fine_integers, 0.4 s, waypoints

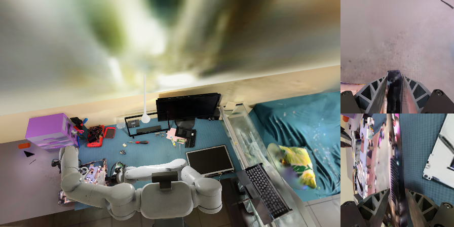R 177 408 37, 2 75 -66, 7 -66 -75, 24. L 272 742 39, -21 54 -82, 96 25 -8, 24. Camera -103 -9 1352, 52 -4 -85, -7 -100 0
17698,40819,3749,-22857,-664,-580,2384,27184,74214,3897,-15985,-20239,-4178,2402

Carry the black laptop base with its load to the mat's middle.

17999,36015,4238,-22736,-177,-771,1320,28600,68940,4042,-16418,-19871,-4277,0
